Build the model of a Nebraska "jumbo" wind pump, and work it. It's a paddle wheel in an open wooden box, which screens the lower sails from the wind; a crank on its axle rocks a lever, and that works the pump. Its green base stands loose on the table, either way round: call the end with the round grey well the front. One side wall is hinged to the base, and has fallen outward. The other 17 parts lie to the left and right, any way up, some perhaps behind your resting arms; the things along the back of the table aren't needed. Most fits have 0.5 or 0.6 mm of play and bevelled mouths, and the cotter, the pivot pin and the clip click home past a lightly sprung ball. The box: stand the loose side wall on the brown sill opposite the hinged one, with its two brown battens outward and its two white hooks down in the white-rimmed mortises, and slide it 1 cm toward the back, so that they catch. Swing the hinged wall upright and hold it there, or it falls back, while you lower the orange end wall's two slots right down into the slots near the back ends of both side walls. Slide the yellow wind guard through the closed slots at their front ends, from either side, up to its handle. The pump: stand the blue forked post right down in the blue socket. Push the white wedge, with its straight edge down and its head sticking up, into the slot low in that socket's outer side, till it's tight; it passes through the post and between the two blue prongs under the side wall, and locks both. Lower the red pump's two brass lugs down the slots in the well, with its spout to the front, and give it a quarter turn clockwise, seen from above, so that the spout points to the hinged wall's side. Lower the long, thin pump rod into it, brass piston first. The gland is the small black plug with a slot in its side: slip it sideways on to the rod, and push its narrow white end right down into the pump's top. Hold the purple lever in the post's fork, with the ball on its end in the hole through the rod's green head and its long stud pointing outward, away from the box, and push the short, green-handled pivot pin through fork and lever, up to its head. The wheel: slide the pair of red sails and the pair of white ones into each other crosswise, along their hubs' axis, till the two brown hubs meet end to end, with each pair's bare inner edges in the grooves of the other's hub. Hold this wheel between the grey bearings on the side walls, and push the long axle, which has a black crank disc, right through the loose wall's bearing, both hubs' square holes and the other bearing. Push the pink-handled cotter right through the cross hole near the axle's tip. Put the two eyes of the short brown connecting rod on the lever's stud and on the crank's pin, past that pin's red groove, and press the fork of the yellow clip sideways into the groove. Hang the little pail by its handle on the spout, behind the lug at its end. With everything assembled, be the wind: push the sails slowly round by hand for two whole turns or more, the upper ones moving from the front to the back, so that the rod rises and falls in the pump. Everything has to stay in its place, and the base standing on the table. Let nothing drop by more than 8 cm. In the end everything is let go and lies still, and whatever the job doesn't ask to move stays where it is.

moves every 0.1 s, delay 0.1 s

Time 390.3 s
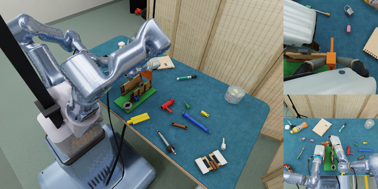C548 R500651451449574545567501574017e509566371 L478667444511599488569501573030e402607449

R502497497504499505490 L499501502
R501494498504499505490 L500501502
R501493501503500502490
R499495502
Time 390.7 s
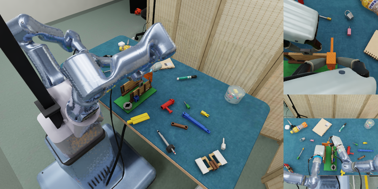C548 R501651450445569548567502574017e512567367 L478667444511599489569501573030e402607449

R499496502
R498497502
R498497502
R499497502
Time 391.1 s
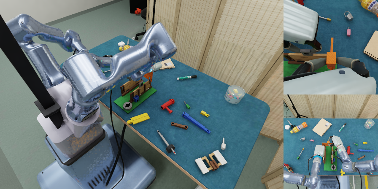C548 R501651450445568548567502574017e512567367 L478667444511599489569501573030e402607449

R500498501
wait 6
R500499499501499503490
R501499497501498505490
R503500497501499504490
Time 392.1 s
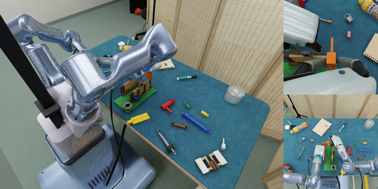C548 R500650450442566548565503576017e513567366 L478667444511599489569501573030e402607449

R502501498
hold
hold
hold
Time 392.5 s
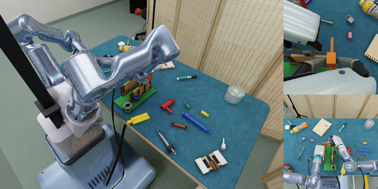C548 R501650449441565548565503576017e514567364 L478667444511599489569501573030e402607449

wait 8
R500500500499500499490
R500499500
hold
hold
hold
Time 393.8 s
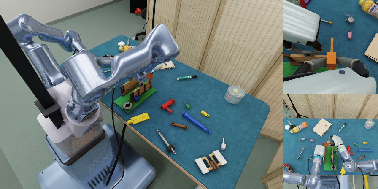C548 R501650450441565548565503576017e514567365 L478667444511599489569501573030e402607449

hold
hold
L499500502
L499500502
L499500502
L499500502
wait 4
R501501501
R501501501501500500490
hold
hold
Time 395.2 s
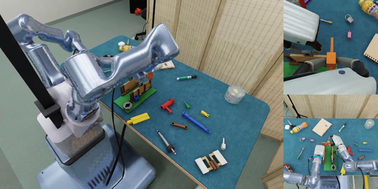C548 R501650450442566548565503576017e514567365 L478667444511599488569501573030e402607449

hold
hold
R500503499
R500506499
R500506499
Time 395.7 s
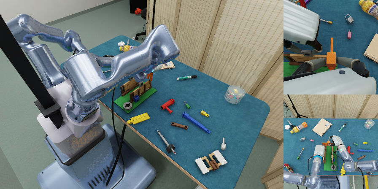C548 R501651450442565548565503576017e514568365 L478667444511599488569501573030e402607449

R500506500
R500506500
R500506499
R500503499
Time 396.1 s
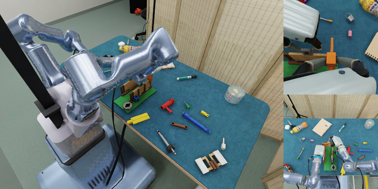C548 R501653449442565548565503576017e514570365 L478667444511599488569501573030e402607449

hold
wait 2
R500503500
R500506500
R500508500
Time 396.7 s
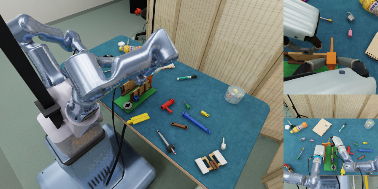C548 R501655449442565548565502576017e514572365 L478667444511599489569501573030e402607449

R500508500
R500508500
R500507499
R500505498
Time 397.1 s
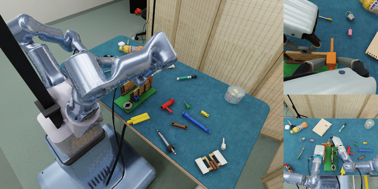C548 R501656450442565549565502576017e514574365 L478667444511599489569501573030e402607449

R500504498
R500504498
R500503498
R500503497
R500503498
R501503498
R500502498
R500502498
R500502498
R500502498
R500502498
R500502498
R500502498
R500502498
R500503498
R500503497499500501490
R500503497
R500503497
R500503497
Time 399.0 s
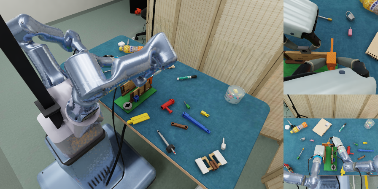C548 R501657450441565549565502576017e514574365 L478667444511599489569501573030e402607449

R500503498
R500503498
R500503497
R500503497
R500503498
R500503498
R500503498
R500503498
R500503498
R500503498
R500503497
R500503497
R500503497
R500503497
R500503497
R500503497
R500503497
R500503497
R500503497
R500503497
R500503497
R500503497
R500503497
R500503497
R500503497
R500506497
R500509497
R500509497
R500510497
R500512497
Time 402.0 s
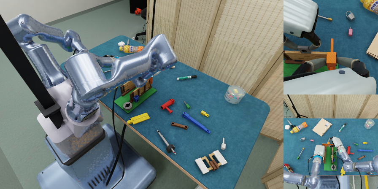C548 R501658450441564549565502576017e514576365 L478667444511599489569501573030e402607449

R500512496
R500511495
R499510495497500500490
R499509495497500500490
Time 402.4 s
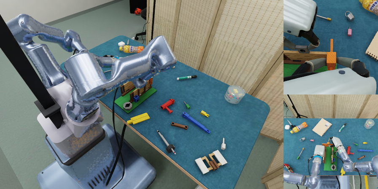C548 R501658451441564550565501576017e513577365 L478667444511599489569501573030e402607449

R500509494497500500490
R500509494497500500490
R500509494497500500490
R500509494497500500490
R500509494497500500490
R500509494497500500490
R500509494497500500490
R500509494497500500490
R500509494497500500490
R500509494497500500490
R500507494497502501490
R499506494497504501490
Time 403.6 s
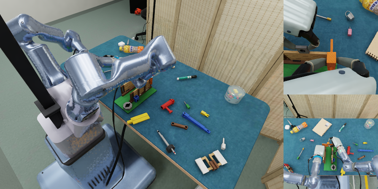C548 R501659450442564550567502575017e513577366 L478667444511599489569501573030e402607449

R499505494497505501490
R499502496498504501490
R497496502500499500490
R497497503501495500490
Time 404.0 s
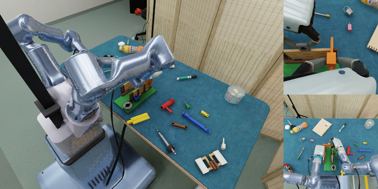C548 R501660448444565551570505571017e513577366 L478667444511599489569501573030e402607449

R497497503501492500490
R497497503501492500490
R496497503500497500490
R494497502500503500490
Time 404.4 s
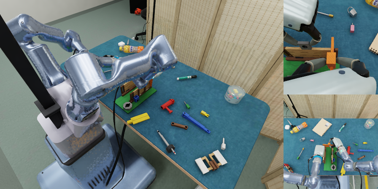C548 R502660448441566547565505576017e514576365 L478667444511599489569501573030e402607449

R496497502
R499497503
R498497502
R497497501
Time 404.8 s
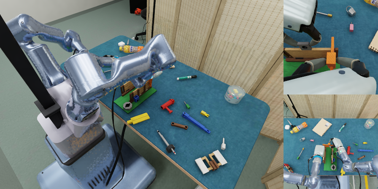C548 R501660448442566548567505574017e513576365 L478667444511599489569501573030e402607449

R497497503
R497497506
R496497506501498500490
R494497504501496500490
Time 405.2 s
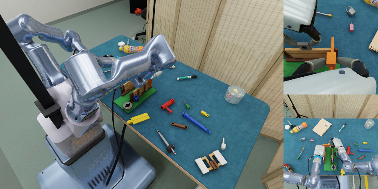C548 R501661449442566548567505574017e513576365 L478667444511599489569501573030e402607449

R496496501501497500490
R497496498
R499497499501501500490
R501498501501504500490
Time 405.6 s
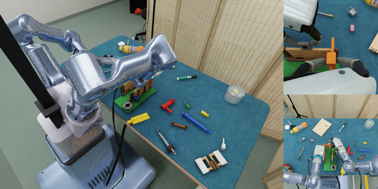C548 R501660448442565548566505575017e513576365 L478667444511599489569501573030e402607449

R500499505501503500490
R498498508
R498500505501499500490
R498501502501497500490
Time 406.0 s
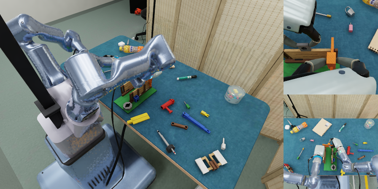C548 R501661449442565549568505574017e513577366 L478667444511599489569501573030e402607449

hold
hold
hold
hold
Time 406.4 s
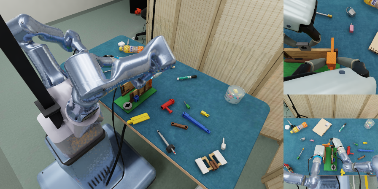C548 R501661449441565548566504575017e513577365 L478667444511599489569501573030e402607449

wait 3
R499503501
R499507501499500500490
R500506500
R500507499
R500508499
